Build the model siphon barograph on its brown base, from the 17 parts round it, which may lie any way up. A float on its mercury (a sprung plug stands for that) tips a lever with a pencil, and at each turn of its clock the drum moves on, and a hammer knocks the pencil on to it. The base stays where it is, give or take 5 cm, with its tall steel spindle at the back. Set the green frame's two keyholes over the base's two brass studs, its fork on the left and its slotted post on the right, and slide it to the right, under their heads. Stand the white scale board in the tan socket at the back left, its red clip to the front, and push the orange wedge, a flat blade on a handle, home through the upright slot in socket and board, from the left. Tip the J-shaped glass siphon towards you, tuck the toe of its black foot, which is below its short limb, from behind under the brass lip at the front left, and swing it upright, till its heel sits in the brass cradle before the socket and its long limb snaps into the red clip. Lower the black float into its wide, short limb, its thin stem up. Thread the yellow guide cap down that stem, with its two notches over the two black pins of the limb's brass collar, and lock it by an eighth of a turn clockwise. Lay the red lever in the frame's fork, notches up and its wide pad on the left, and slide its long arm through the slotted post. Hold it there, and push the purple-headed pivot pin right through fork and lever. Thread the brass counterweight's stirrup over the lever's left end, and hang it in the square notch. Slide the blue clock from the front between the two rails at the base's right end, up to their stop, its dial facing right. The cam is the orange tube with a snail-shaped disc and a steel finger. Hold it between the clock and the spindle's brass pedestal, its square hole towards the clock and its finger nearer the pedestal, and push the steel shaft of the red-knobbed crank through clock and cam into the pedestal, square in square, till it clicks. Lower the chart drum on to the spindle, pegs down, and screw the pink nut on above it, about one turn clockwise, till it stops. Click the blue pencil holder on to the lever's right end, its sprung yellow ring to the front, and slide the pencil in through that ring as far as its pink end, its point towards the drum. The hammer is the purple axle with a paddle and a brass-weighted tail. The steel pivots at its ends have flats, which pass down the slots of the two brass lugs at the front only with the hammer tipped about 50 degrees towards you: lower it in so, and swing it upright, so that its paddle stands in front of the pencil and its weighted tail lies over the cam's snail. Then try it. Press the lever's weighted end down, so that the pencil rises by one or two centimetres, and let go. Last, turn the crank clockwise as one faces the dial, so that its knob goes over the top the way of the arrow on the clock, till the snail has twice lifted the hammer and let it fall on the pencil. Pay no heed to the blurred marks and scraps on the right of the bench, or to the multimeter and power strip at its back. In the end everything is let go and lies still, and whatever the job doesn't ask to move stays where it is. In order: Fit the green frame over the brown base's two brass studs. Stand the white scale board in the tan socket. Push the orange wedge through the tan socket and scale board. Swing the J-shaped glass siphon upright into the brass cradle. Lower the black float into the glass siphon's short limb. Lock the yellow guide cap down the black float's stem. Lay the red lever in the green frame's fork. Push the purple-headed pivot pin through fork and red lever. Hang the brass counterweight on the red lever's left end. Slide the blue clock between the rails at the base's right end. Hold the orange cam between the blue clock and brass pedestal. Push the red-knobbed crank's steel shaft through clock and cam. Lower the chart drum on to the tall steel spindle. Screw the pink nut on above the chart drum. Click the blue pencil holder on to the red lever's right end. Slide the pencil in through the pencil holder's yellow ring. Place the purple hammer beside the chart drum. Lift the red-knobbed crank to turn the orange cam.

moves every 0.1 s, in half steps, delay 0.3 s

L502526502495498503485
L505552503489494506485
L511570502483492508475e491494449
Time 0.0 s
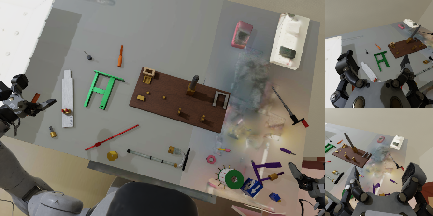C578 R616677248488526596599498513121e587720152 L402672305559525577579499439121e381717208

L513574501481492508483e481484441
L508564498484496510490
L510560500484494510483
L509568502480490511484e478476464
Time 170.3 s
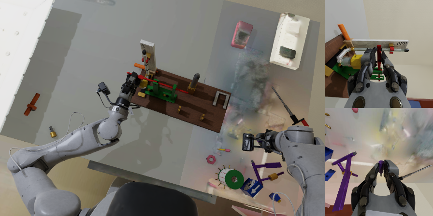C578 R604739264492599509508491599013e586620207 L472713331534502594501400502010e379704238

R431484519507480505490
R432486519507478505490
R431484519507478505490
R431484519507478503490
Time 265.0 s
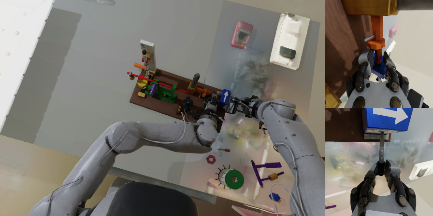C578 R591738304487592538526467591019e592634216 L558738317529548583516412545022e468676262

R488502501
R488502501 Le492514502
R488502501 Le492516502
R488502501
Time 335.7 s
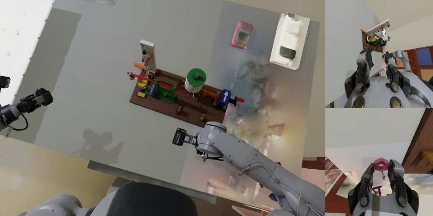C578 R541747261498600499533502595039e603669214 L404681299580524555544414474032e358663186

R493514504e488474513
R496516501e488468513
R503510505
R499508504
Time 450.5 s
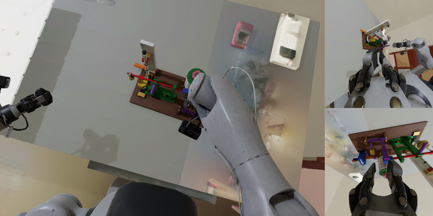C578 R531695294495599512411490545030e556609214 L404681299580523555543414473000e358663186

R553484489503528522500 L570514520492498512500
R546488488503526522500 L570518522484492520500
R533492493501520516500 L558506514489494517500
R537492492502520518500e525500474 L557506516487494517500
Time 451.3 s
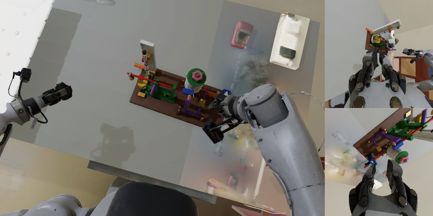C578 R549690289470593522440464572030e575608200 L420686307569544558559420491000e356661194

R553490489503530524500 L560508530476492522500
R551488489501530524500 L560508530474494522500
R548488487502530526500 L554506531474496520500
R551488489504530526500e526508460 L554506531472496520500
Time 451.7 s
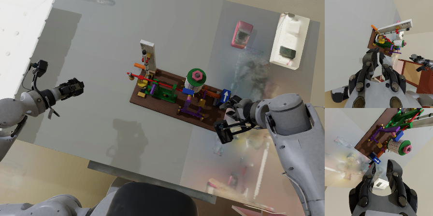C578 R557688288463588528458457580030e581609194 L429689312558561554570428506000e356659208

R550490487503530524500e522506460 L552508534472496520500
R553490489503530524500 L556508533474496520500
R551488489501530524500 L550512532471494525500
R553488489501530524500 L545514539468492533500e614332582
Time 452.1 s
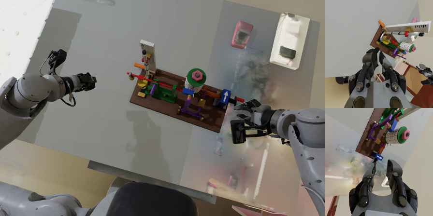C578 R566685286454580538484450585030e588611186 L439692317544580541579444524000e362656232

R553488489503530524500 L541518546470490539500e647336583
R552490487503530524500 L541516548476490538500e660378569
R531494491501516516500 L524514527486496521500
R531494491501516514500 L531520518488498519500
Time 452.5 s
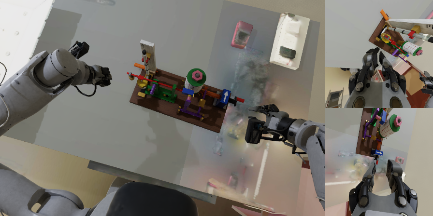C578 R577683284451571550511448585030e593614178 L452696322532592523585461535000e377638249

R541490491502522518500e502500479 L543530519484496520500
R537494492501518514500e497498486 L544526515487500517500
R537494492501516514500 L527528512492498512500e580492519
R539490491503518516500 L521530514494498510500e568496514
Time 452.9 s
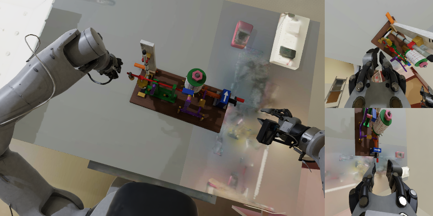C578 R584681282450564558531450581030e595616173 L459699328515598512589481542000e400624258

R541490491503518514500 L519528510496500509500
R525494494500512508500 L511518506
R520496496499508506500 L504514501
R521496495501508506500 L500514500e525488494
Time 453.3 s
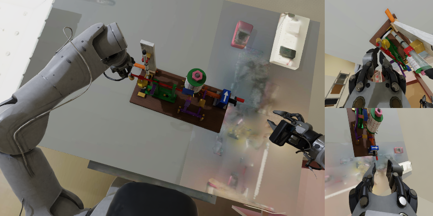C578 R592679281451558565546453576030e596617169 L466704330507600506590491543000e417622263

R521496495501508506500e494494501 L502514500e531484493
R516496497501506506500e491490506 L492510502
R514498499500506502500 L496508501
R514500499498506502500 L500508500
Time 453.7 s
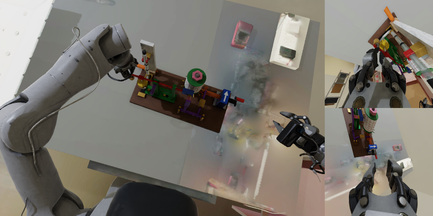C578 R596678279453555569553456572030e596617168 L468707330507600505590492543000e421622264

R514500497499504504500 L500510500e527488494
R514498497501504504500 L500510498e533486491
R512498497 L492506502
R506498499e495494505 L496504501
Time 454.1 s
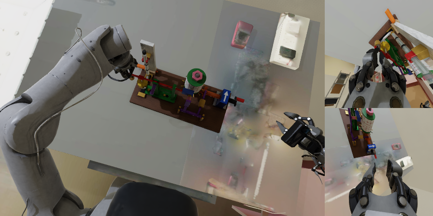C578 R598678279454554570557457570030e595616168 L468708330507600505590492543000e423621263

Re493494506
hold
hold
hold
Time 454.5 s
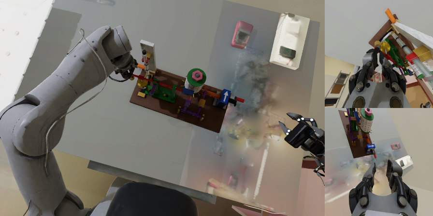C578 R600677279454553571558457569030e595616168 L467709331506600505590492543000e427620262

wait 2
L500506500
L500510500
L500514498498498500500
L500512498e522496497
L498512500e525494494
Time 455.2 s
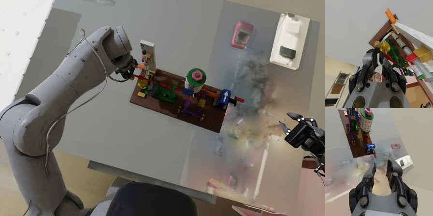C578 R600678279454553571558457569030e594615168 L467710331506600506590492543000e427620262

L493508504
L496506501
L498508500
L500512498
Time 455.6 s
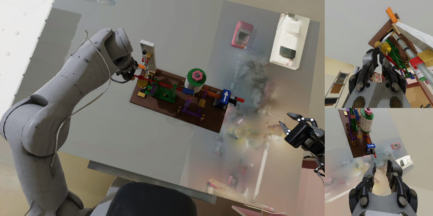C578 R600678279454553571558457569030e594615168 L467713330506600505590493544000e430620262

L500510498e520496496
L500504498e521494493
L496500499
hold
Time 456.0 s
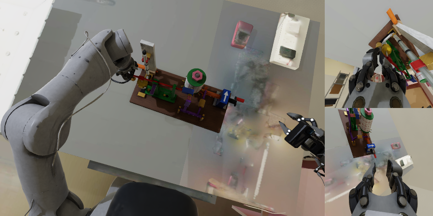C578 R600678279454553571558457569030e594615168 L467714330506600505590492544000e430620262

hold
hold
L500492498
L500486500
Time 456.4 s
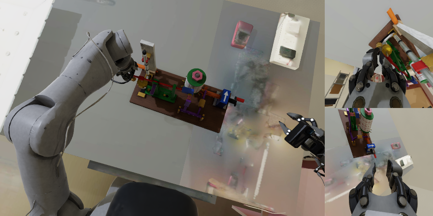C578 R600678279454553571558457569030e594615168 L467715330506600505590493544000e433619262

L500482502
L498480502
L498480502
L498480502e518490490
L499488504e519492492
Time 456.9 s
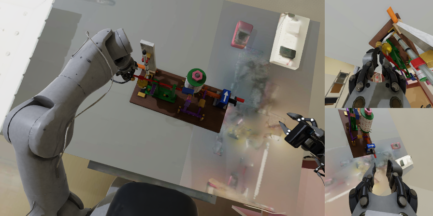C578 R600678279454553571558457569030e594615168 L467712330506600504590493544000e433618261

L497492505
L498496502
L502498502
hold
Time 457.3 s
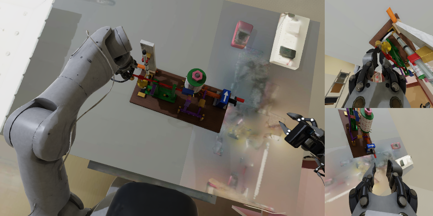C578 R600678279454553571558457569030e594615168 L467710330505600504590493544000e435617259

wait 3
R497524513 L492474500503500495500
R495546524498496498500 L485450495507502492500
R489564527496492499500 L465446491512504487500
R490568531496492499500 L452458486517508484500
R491562524496492499500 L450470484515506484500
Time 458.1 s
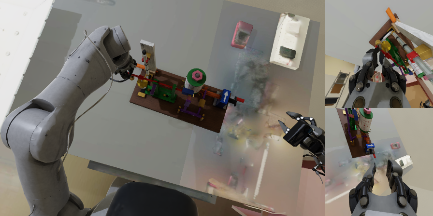C578 R600680280454553571558457569030e595616170 L466707330507600506590491543000e433615258

R491560526496492499500 L455472483513506485500
R490564529496492499500 L456472485515508482500
R490568529495492497500 L456472485517506482500
R490570529495490497500 L456474485517506482500
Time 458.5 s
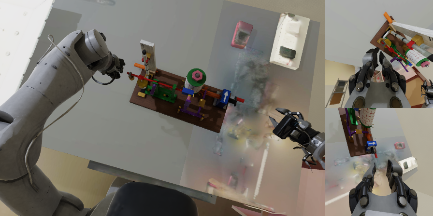C578 R598692286451556567553458573030e599621179 L458699328519597516590477537000e419607249

R490570531495490497500e517546550 L457476483517508482500
R492570530495490497500e515548550 L456476485517506482500e414512453
R492568530496490499500 L458476485517506482500e416518455
R492572528495490497500 L462476486517508482500
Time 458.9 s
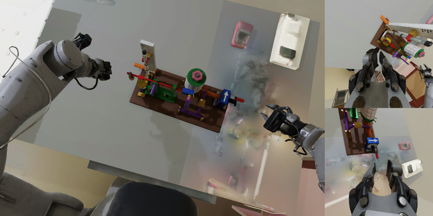C578 R597705292449558563547458578030e602627190 L450693325532591526588461527000e404605240

R490572529495490495500 L462478486517508482500
R488570529495492497500 L460478486517508482500
R488570531495492497500e497556550 L458478487517508482500
R490568529495490497500e496558546 L462478486517506482500
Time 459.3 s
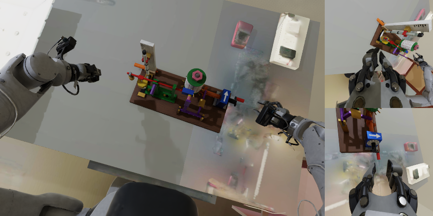C578 R595718298446561558541459582030e603637201 L442688322545583534584448517000e389608231

R488564529498492498500 L455474483520508477500
R486568530497492497500 L447468481523512474500
R485558526495494497500 L436468479523510474500
R484546522 L437466481523510474500
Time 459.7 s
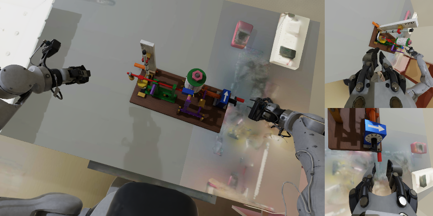C578 R594731305444563553535461585030e601647211 L434684320557571541577436504000e378613221

R488524513 L459478490513504485500
R490516508 L461482492512502487500
R490510510 L462478486515506484500
R488510509 L457482489511504485500
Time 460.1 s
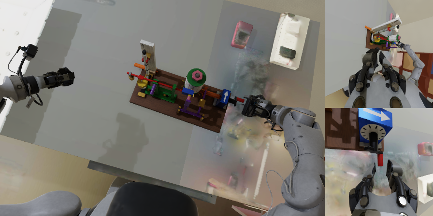C578 R591741309443566550532462587030e598655219 L423677316572553545564425487000e369621212

R491508506 L472486494508504490500
R497504503 L478488494507502492500
L480490494507502494500
L481492496505502495500
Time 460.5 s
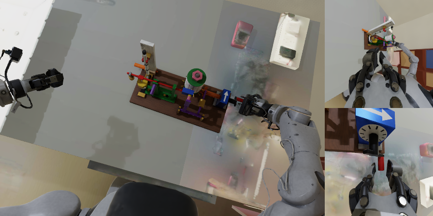C578 R589744311443565550532462587030e597657220 L415673313578542547556421478000e366624208

L485492497503502495500
L489494496503502497500
L491494496503502497500
L491496498
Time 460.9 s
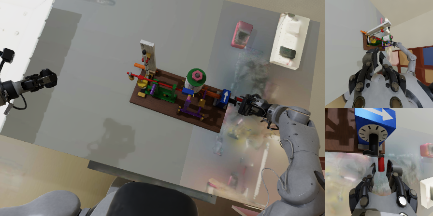C578 R589744311443565550532462587030e597657221 L412671312580537547553419473000e365626207

L489496498503500495500
L491496498
L493500497
L500498500
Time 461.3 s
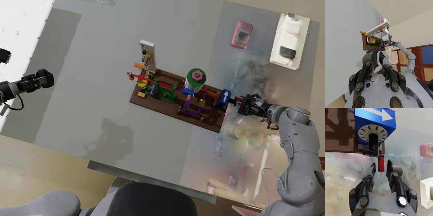C578 R589744311443565550532462587030e597657221 L410670311581534547551419471000e365626206

hold
hold
R500498500500498500500
hold
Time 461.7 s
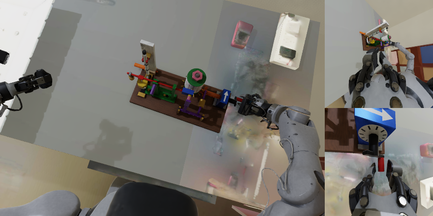C578 R589744311443565550532462587030e597657221 L409669311582533547550419470000e365627206

R500498500500498500469
R498500500500498500469
R498500500500500500482
R498502500500500500484
R498500500500500500484
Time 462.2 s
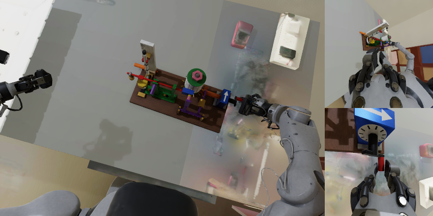C578 R589743311443565549531461587018e597658221 L409669311582533547550419471000e365627206

R498500500500500500484
hold
hold
hold
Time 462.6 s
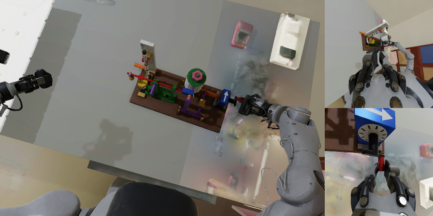C578 R589744311443565549531462587017e597658221 L409669311582533547550419470000e365627206

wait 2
R497504497
R497508495
R495514487
R491518479
R490516472
R489512470
R489504470
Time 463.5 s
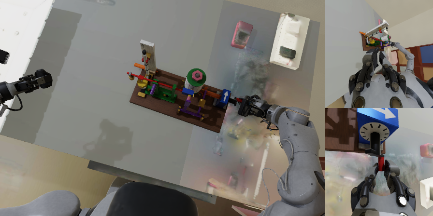C578 R589745310443565550531461587017e597657220 L409669311582533547550419470000e365627206

R487498468
R489490470
R490486472
R491480477
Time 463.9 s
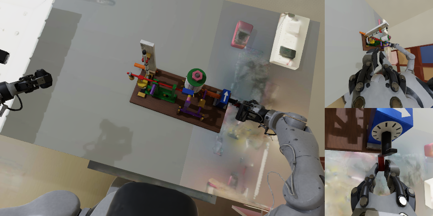C578 R587747305443566550531461587017e599655217 L409669311582533547550419470000e365627206

R491476479e516482470
R495472485e516484470
R496468491
R497468497
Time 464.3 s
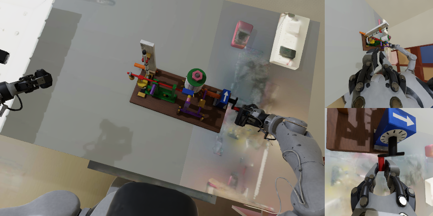C578 R585744300443566549531461587017e601650213 L409669311582533547550419470000e365627206

R500468500
R502468508
R503468512
R506472517
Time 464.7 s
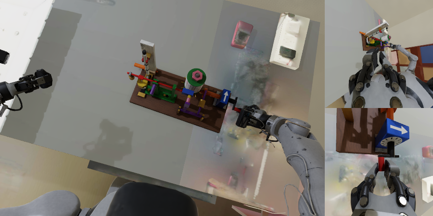C578 R585739298443566549531462587017e603647209 L409669311582533547550419470000e365627206

R507474523
R507482525
R508488527
R510494527
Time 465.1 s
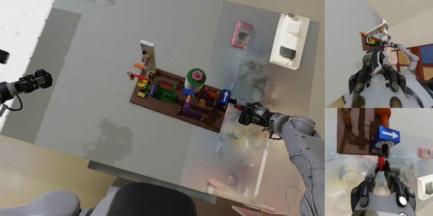C578 R586734301443566549531462587017e602645209 L409669311582533547550419470000e365627206

R510498528e498524517
R506500517e500518508
R503502516
R505506515
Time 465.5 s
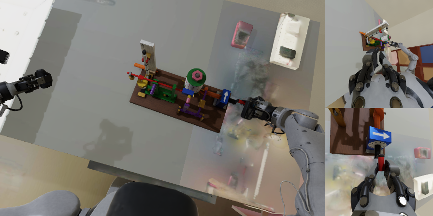C578 R587732306443566549531462587017e601647212 L409669311582533547550419470000e365627206

R505506515
R502502510
R502504508
R502506508
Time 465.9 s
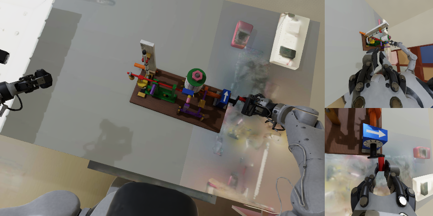C578 R588733309443566549531462587017e600650215 L409669311582533547550419470000e365627206

R502506508
R501506506
R501508506
R501504506
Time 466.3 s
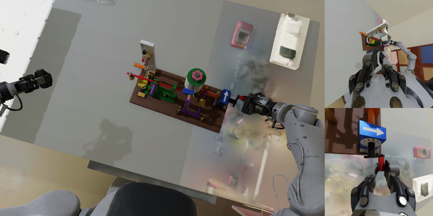C578 R589734310443566549531461587017e599652216 L409669311582533547550419470000e365627206

hold
hold
hold
hold
